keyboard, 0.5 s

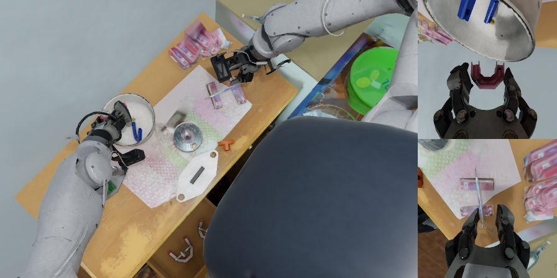R 68 935 385, -45 88 -14, -34 -2 94, 37. L -268 876 248, 2 67 74, -88 37 -31, 70. Camera 1087, 0 98 20, 100 0 0

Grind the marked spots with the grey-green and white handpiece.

R> d43 r2 w58 e10 j3 z16 L> a1 f1 k1 q32 l35 x41
